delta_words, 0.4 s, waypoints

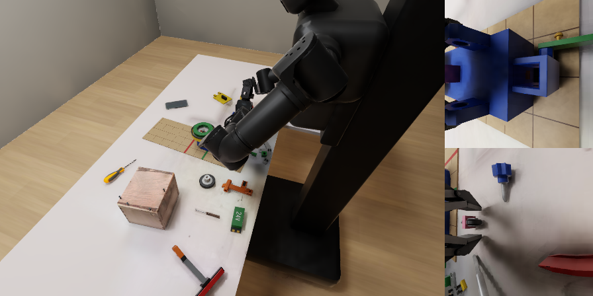R 106 829 978, -18 85 -50, 94 0 -35, 42. L -9 812 789, -45 87 21, -42 0 -91, 80. Camera 851, 0 73 68, 100 0 0

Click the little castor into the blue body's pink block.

R left 2 down 1 near 2 tipaway 0 close 42 L right 0 ccw 1 close 41
